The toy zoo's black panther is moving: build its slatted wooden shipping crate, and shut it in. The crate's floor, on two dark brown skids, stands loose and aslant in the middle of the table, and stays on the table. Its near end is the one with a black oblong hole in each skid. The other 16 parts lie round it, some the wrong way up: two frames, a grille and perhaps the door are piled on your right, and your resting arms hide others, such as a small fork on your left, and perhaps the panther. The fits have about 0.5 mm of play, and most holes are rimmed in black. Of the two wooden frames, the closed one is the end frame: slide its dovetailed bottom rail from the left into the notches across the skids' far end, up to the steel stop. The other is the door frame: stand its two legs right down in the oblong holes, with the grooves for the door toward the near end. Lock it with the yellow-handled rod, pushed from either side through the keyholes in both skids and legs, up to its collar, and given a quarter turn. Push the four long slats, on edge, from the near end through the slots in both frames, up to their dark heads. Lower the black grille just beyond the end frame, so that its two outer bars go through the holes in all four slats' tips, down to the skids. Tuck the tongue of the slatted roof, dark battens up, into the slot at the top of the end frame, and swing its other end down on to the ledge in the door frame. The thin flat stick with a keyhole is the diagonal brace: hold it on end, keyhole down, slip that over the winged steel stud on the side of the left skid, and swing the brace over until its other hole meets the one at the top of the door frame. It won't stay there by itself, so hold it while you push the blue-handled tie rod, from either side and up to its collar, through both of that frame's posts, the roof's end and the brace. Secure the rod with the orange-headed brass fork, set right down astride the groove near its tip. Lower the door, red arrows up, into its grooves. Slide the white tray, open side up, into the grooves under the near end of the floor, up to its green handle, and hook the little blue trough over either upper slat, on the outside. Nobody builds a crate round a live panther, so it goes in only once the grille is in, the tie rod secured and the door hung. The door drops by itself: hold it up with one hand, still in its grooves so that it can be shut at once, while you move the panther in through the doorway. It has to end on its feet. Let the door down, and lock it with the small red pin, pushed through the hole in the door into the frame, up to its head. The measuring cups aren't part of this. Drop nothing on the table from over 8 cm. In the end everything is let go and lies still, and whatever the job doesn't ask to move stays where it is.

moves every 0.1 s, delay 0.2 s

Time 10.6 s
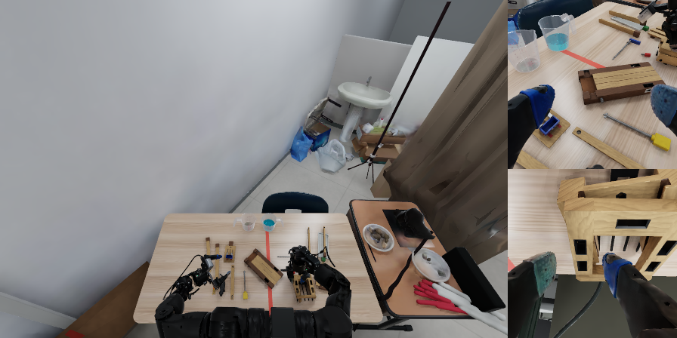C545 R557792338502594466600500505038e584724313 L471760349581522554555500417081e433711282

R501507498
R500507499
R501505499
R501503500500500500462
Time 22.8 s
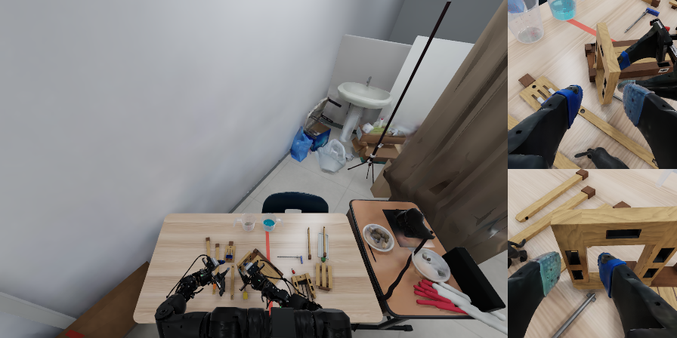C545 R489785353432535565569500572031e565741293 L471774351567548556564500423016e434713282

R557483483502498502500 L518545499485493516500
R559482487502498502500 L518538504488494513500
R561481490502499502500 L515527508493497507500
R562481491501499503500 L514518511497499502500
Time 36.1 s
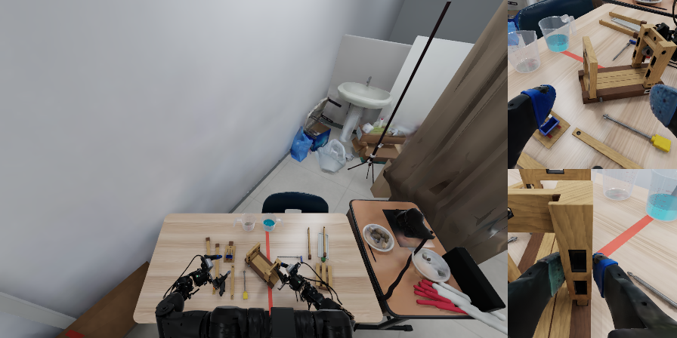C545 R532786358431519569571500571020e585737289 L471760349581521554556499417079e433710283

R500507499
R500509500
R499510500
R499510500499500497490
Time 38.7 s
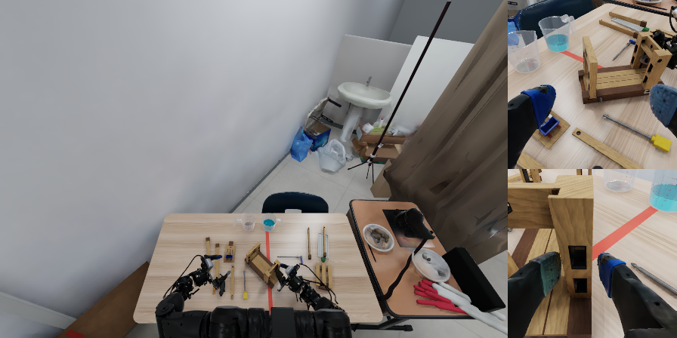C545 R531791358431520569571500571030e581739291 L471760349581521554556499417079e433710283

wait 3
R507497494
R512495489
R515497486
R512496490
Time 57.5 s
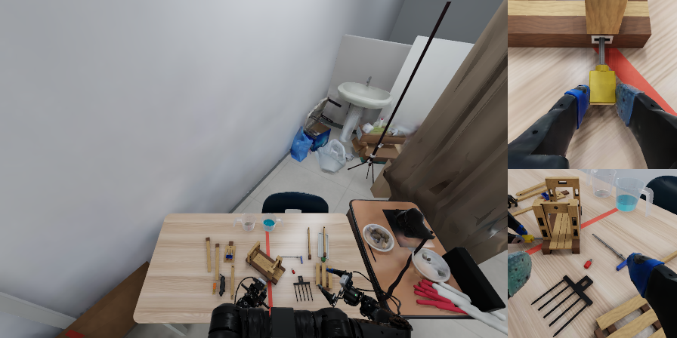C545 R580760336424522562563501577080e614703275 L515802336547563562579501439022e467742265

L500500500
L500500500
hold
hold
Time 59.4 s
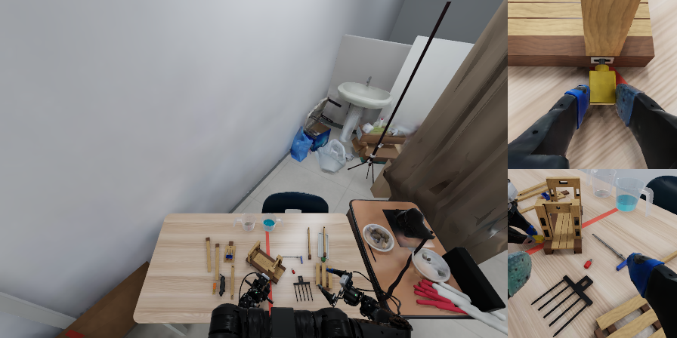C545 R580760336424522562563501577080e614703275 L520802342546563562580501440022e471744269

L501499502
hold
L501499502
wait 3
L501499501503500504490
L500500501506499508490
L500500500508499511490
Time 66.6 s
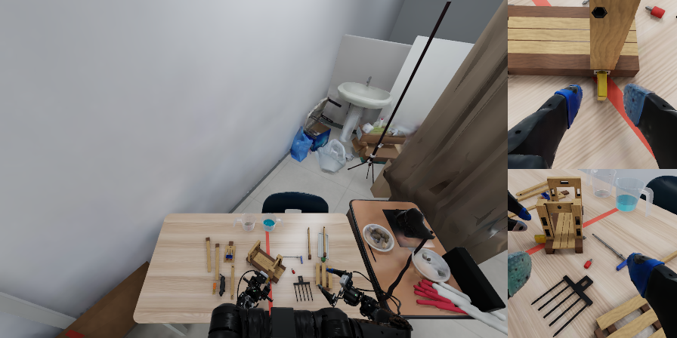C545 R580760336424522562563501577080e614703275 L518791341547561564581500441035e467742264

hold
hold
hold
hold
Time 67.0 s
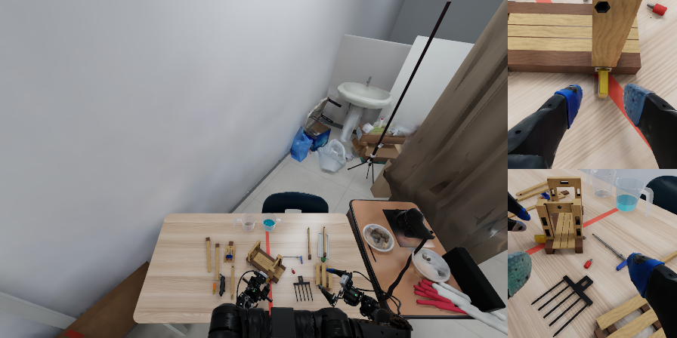C545 R580760336424522562563501577080e614704275 L517791340547561564581500441035e466741263

R493508507498500497460 L494489497501501499540
R486516514496500495460 L487478494502502499540
R476522524495499494460 L470470501506505496530
R471527531495500493460 L460467507508508492511
R467528535495500492466 L447469513511508492500
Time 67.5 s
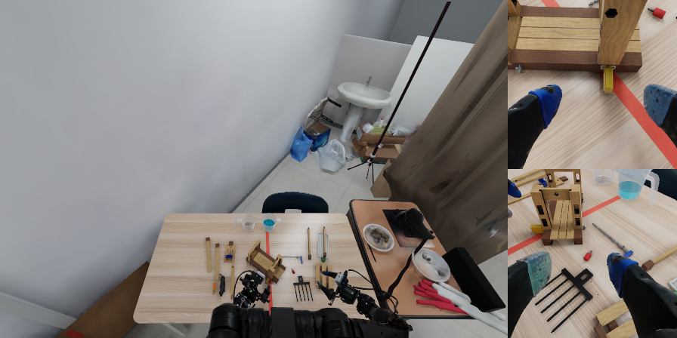C545 R576767339426533559563501578034e612708277 L512784339552557564579498438076e459737262

R467531536493500491484 L447470512511509492500
R467531536493500491500 L445474512510508492500
R467532535493501491500 L445473513510508492500
R468533533493501491500 L447476513509508492500
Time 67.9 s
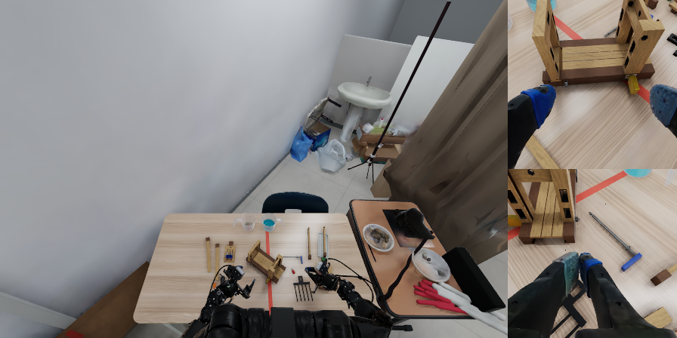C545 R563780353432548555563500578000e605720285 L492771344566539564570498428079e446728264

R469533532493500490500 L450476514509507493500e480480524
R473531527493500491500 L462483511507504495500e481478525
R476529523495500493500 L473490506504504497500
R485526510497500495500 L487497502
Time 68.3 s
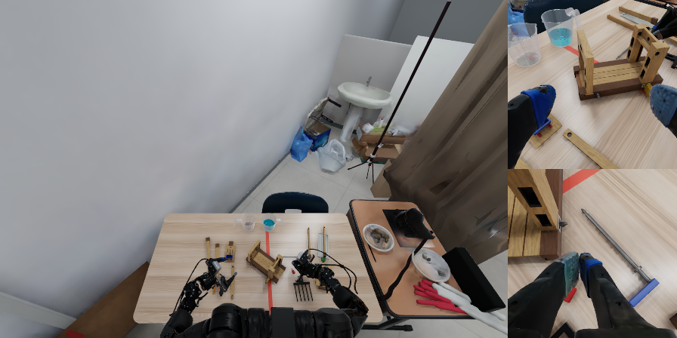C545 R550793366439561550564500577000e592729296 L473761349576523561562501422079e438721271

R491522500498500498500 L495502500
R498513497
R502505499 Le497494504
Le497494504
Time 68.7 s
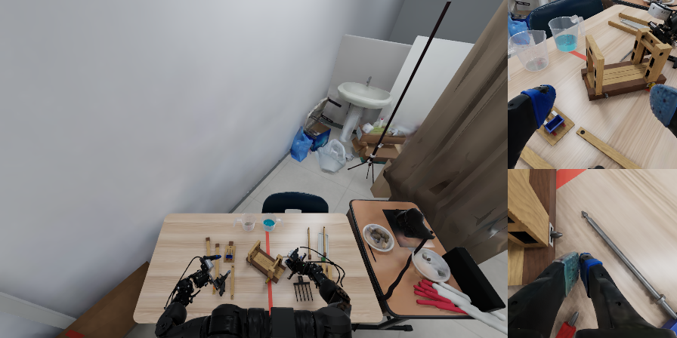C545 R546802367442566548564501577000e583732302 L470760350578520560561501421079e435717275

hold
hold
hold
hold
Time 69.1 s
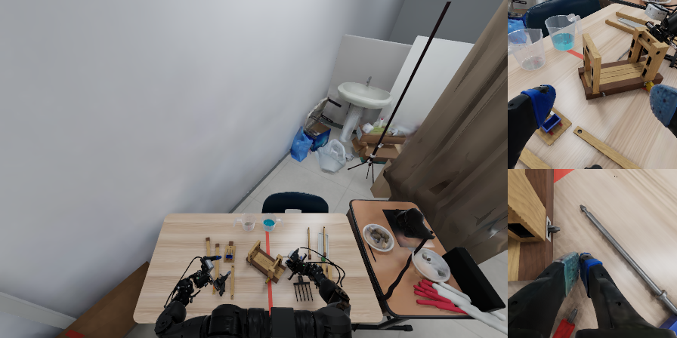C545 R546802368442566548564500577000e583733303 L470760349578521559560500420079e435716276

hold
hold
hold
hold
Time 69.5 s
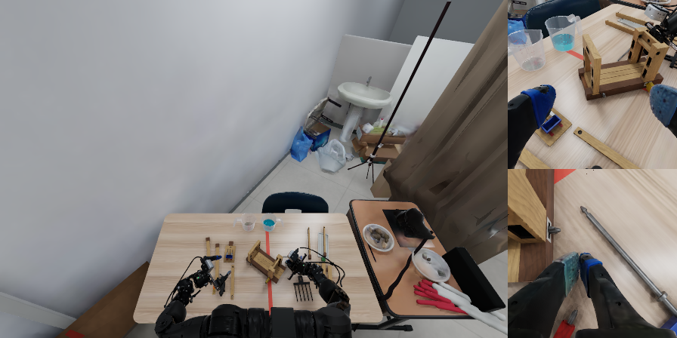C545 R546802368442566548564500577000e583733303 L471760349578521558560500420079e435716276

R496503497
R492505493
R492504491500501500500
R494504490499502500500
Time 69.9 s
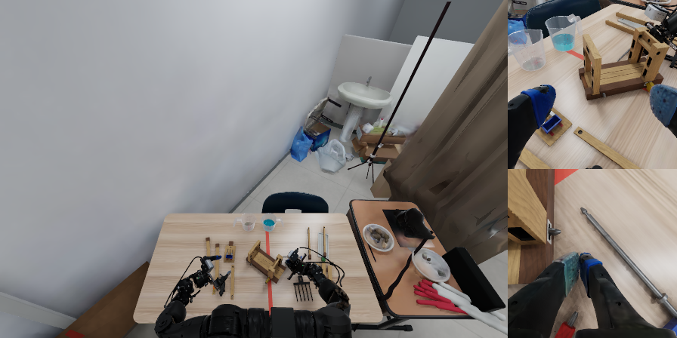C545 R545802368442565549564499577000e583733302 L470760349578521559560500420079e435716276

R496502491499503500500
R497502490499503501500
R496501489499503501500
R495501489498503501500
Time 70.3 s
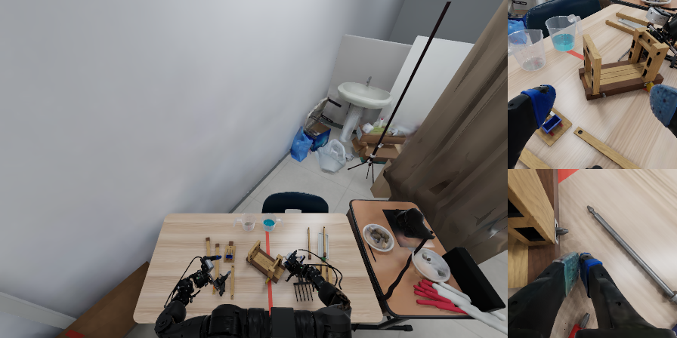C545 R545803366446566552567497574000e584734299 L470760349578521559560500420079e435716276

R493501489498502502500
R493501489499502502500
R493501489499502502500
R492501489498502502500
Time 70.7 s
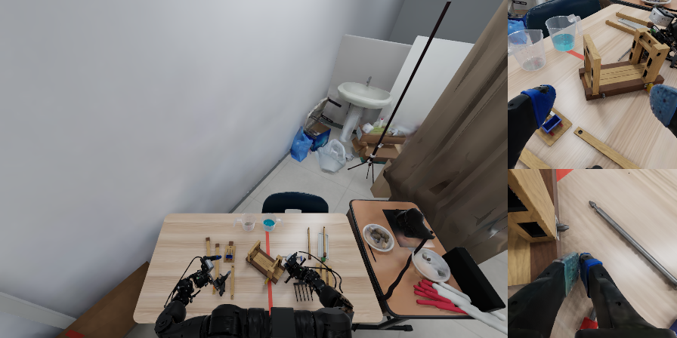C545 R544803364449566555571496570000e585735296 L470760349578521559560500420079e435716276

R492501489498502502500
R492501488498502503500
R492501488498502503500
R492501489498502502500
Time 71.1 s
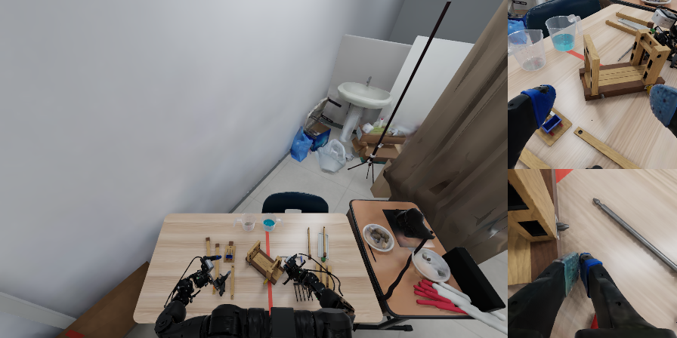C545 R543803362451566557574497567000e586735294 L470760349578521559560500420079e435716276

R492501489499502501500
R492501489499502502500
R493502490
R495502493
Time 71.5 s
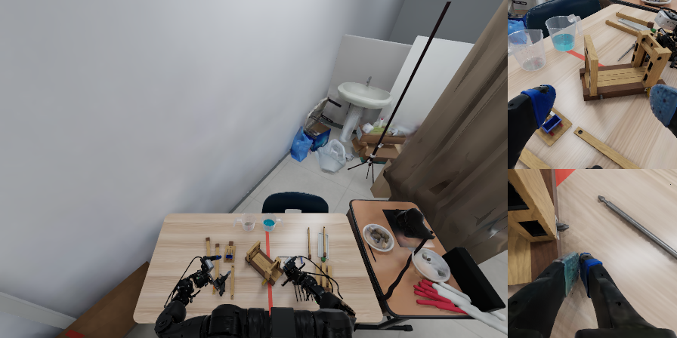C545 R542803360454565560577497563000e586736292 L470760349578521559560500420079e435716276

R501493499
R506486503
R504487504
R504495503
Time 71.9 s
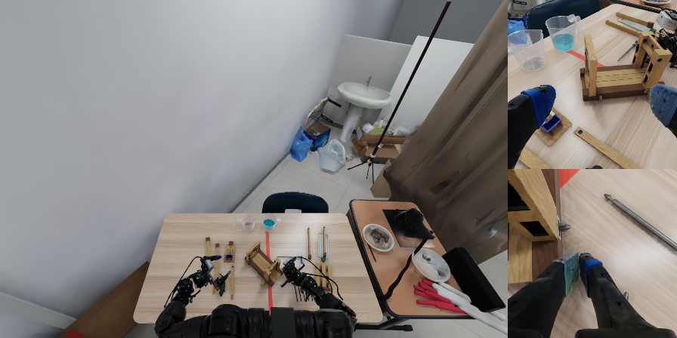C545 R542801359452566558576499565000e587736291 L470760349578521559560500420079e435716276

R502498501
R502499501
R503499501
R503499501
R503499501
hold
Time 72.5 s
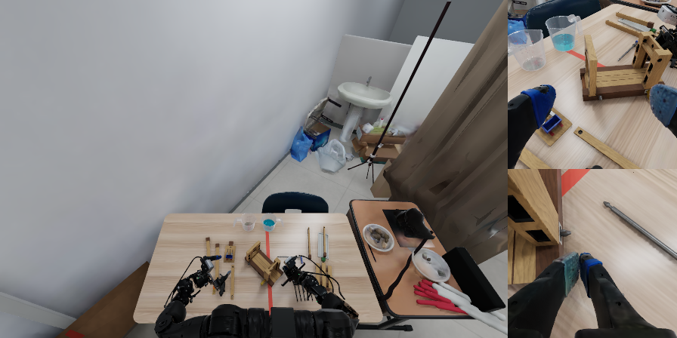C545 R542800360451565558576500564000e589735291 L470760349578521559560500420079e435716276

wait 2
R509491502498506499531
R517482505497511499531
R534483510496520499521
R547490512494529498500
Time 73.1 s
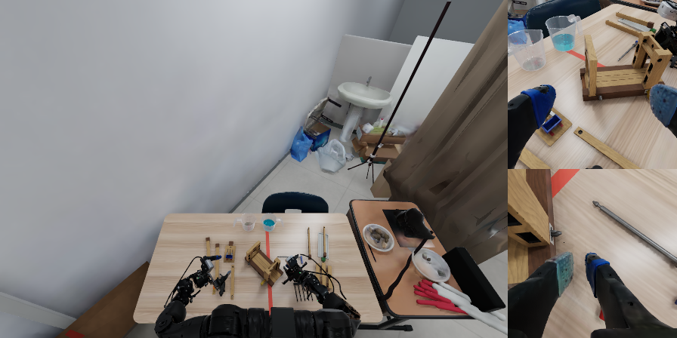C545 R547796362457567561582500558027e590734289 L470760349578521559560500420079e435716276

R555495513493533498500
R554496513493533499500
R552500514493531498500
R549503515493529498500
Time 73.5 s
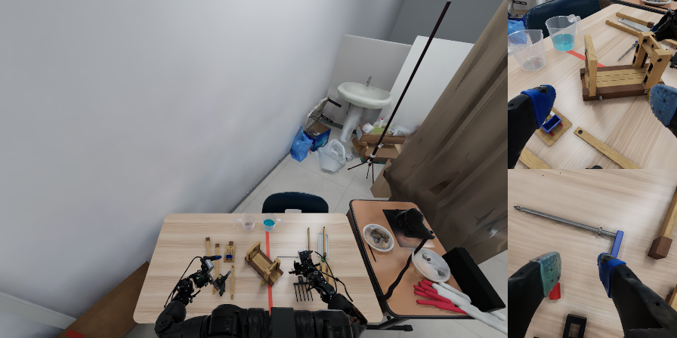C545 R568793367488574566599501516030e593733288 L470760349578521559560500420079e435716276

R531510515496519499500
R513517514499509500500
R502514507
R500505502
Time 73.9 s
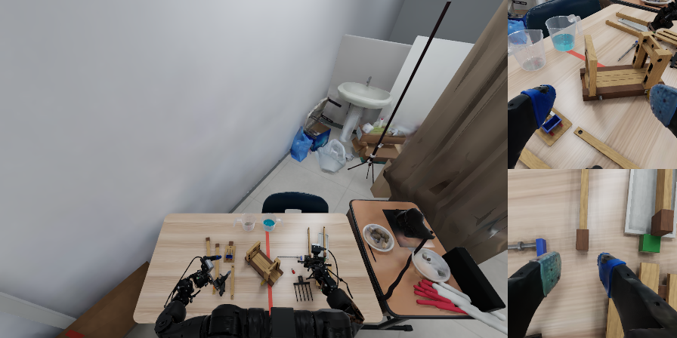C545 R582796372508578562599499487030e591733291 L470760349578521559560500420079e435716276

hold
R498500501
R498500501
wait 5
R500506503
R500510505
R501511504
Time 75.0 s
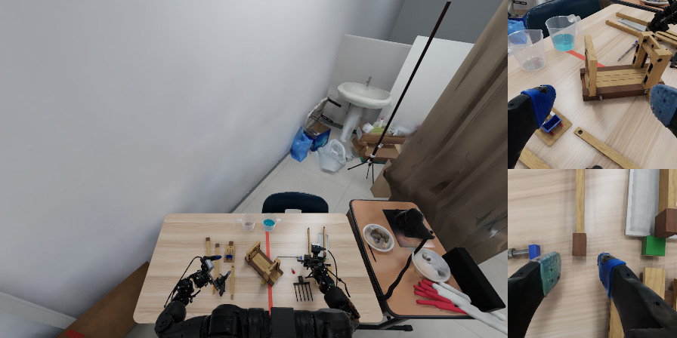C545 R582798374509578562599500487030e588734293 L470760349578521559560500420079e435716276

R502508503
R502505501
R501504501
R500506502
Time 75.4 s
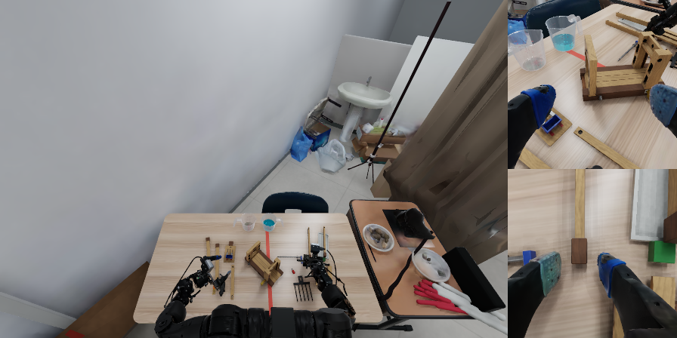C545 R582801375509578562599500486030e585735296 L470760349578521559560500420079e435716276

R500507503
R501507503
R501504501500500500470
R501502500500500500470
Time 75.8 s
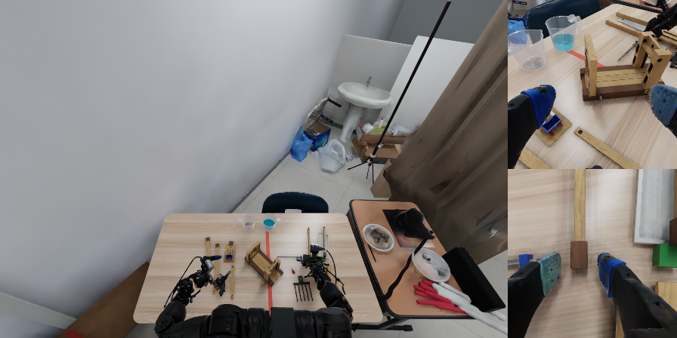C545 R582804376508578562599500486030e584735297 L470760349578521559560500420079e435716276

R501501500500500500484
R501501499499500500488
R500501499499500500488
R501500500500500500488
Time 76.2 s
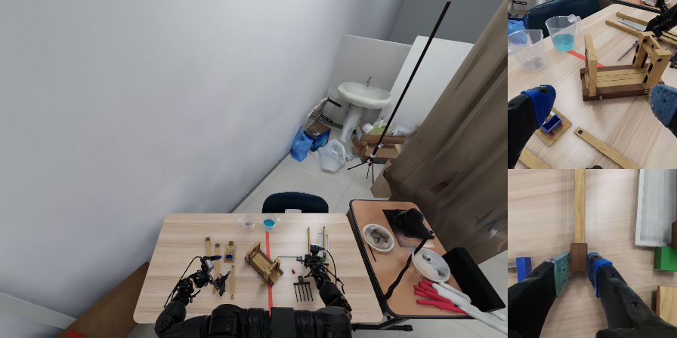C545 R582804376508578562599500487013e584735298 L470760349578521559560500420079e435716276

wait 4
R500487497
R499474494500499500490
R494474474501492500490
R489482454501487500490
R486494439499484500490
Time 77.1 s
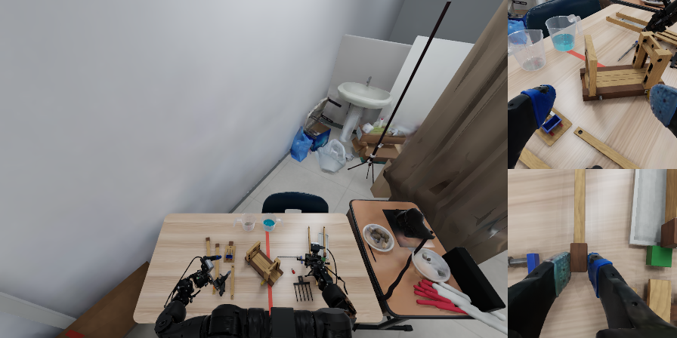C545 R581796373506577563600500491013e589733291 L470760349578521559560500420079e435716276

R484496438500483501490
R486496438501483501490
R486497438500483500490
R484497438500481500490
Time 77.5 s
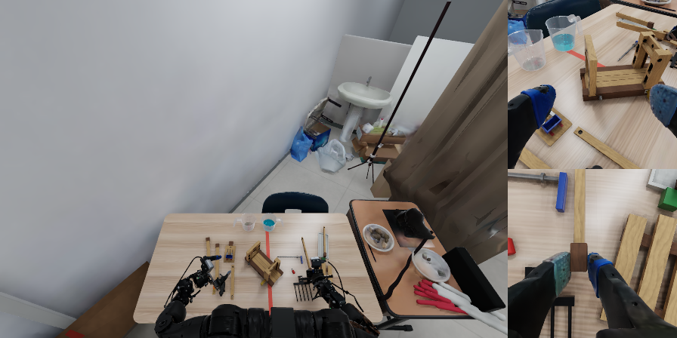C545 R576795349492578562599499514013e601726275 L470760349578521559560500420079e435716276

R481496438500478500490e515472475
R478498436498475500490e513473482
R478496439499473500490
R476497448500473500490
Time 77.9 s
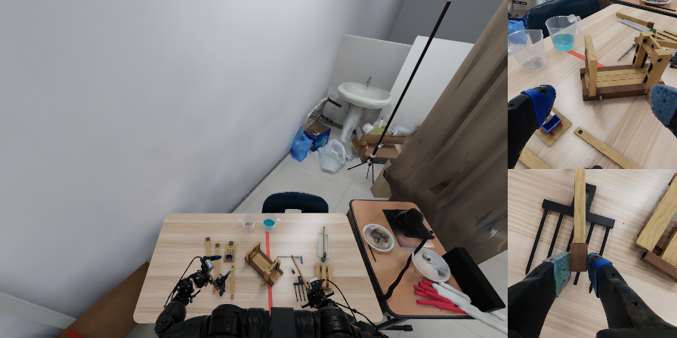C545 R569794324473578557590499543013e608716266 L470760349578521559560500420079e435716276

R472501452499474500490
R476504479500484501490
R481508500499494501490
R489504509
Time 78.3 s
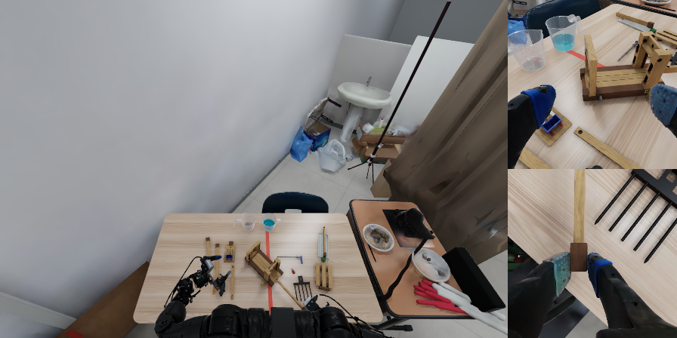C545 R559794307456578544570499571013e610712264 L470760349578521559560500420079e435716276

R495501504
hold
hold
hold
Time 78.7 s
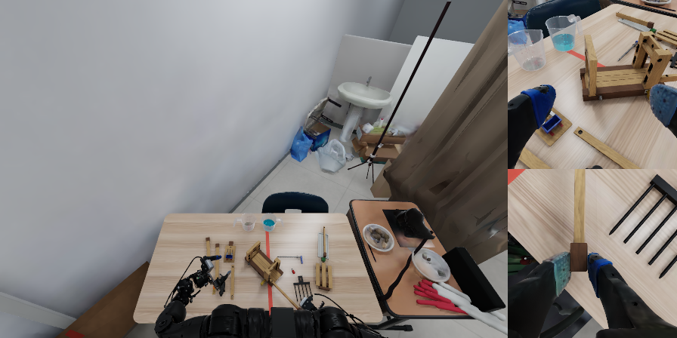C545 R557795309456578544570499571013e609714264 L470760349578521559560500420079e435716276

hold
R498499502
R497498504
R498498503
R498499501
R498499501
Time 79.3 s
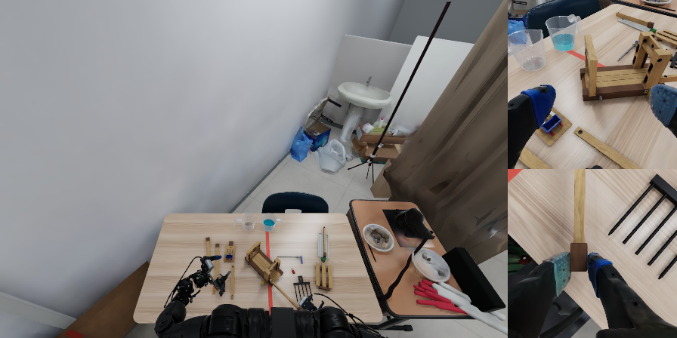C545 R557795310456578544570499571013e608714265 L470760349578521559560500420079e435716276

R498499501
hold
hold
hold
R499499500500500501490
R498498500
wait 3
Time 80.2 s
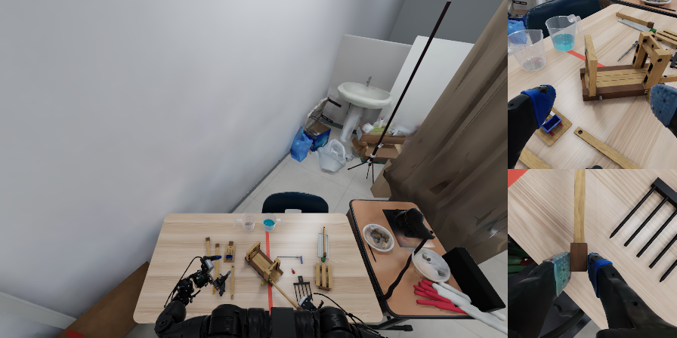C545 R556795310455578544570500572013e608715265 L470760349578521559560500420079e435716276

hold
R500500501
R499500502
R498499502
R497499503
R497499503
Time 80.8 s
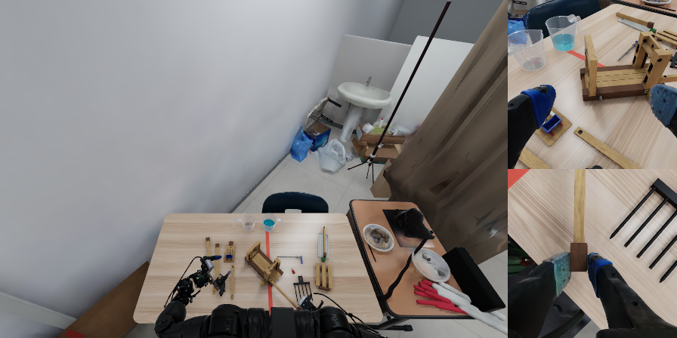C545 R556795310456578544570499572013e608715265 L470760349578521559560500420079e435716276

R497499504
R497499503
R497499503500501501490
R497499503
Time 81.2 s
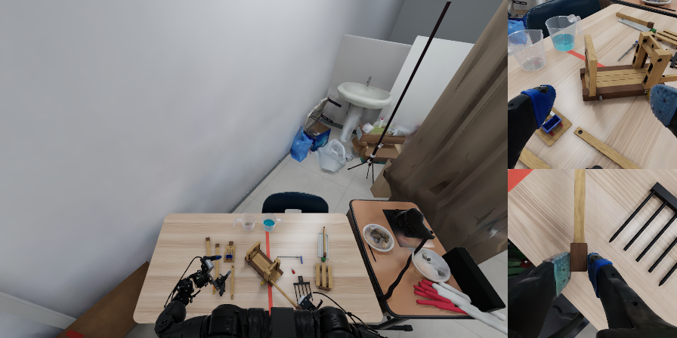C545 R555795311456578544570499571013e608715265 L470760349578521559560500420079e435716276

R497499503
R497499503
R498500502
hold
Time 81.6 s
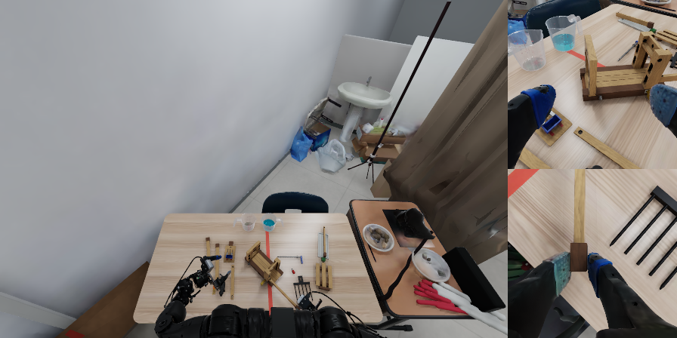C545 R554795312456578544570500571013e608716265 L470760349578521559560500420079e435716276

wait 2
R497501504
R493502506
R489501510
R487501513
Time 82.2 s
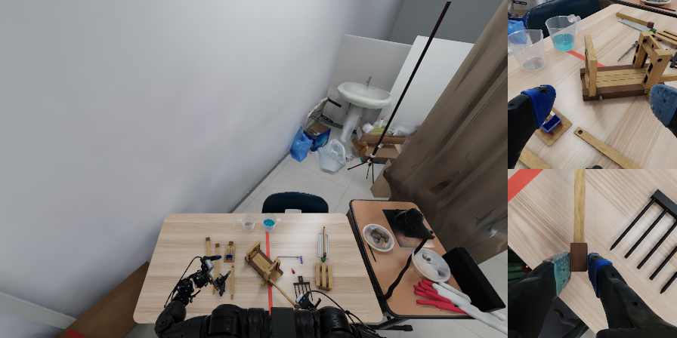C545 R553795313455578544571500571013e607718265 L470760349578521559560500420079e435716276

R486501515
R485500516
R484500516
R484500516
